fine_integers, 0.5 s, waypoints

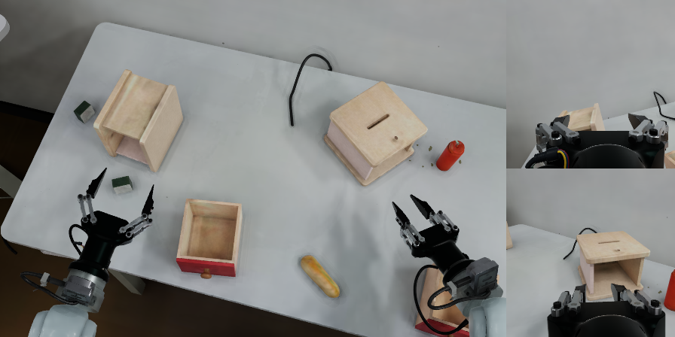R 530 -237 117, 76 53 -38, 58 -81 1, 40. L 426 270 191, 100 -3 -5, -4 -97 -23, 90. Camera 109 -39 1094, 39 10 -91, 24 -97 0
53005,-23675,11652,-22490,-7278,-15180,3970,42569,27034,19067,-21640,2871,-20692,8980

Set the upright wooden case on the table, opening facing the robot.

58223,-19880,8912,-22070,-9774,-12818,3868,42569,27034,19067,-21640,2871,-20692,8980
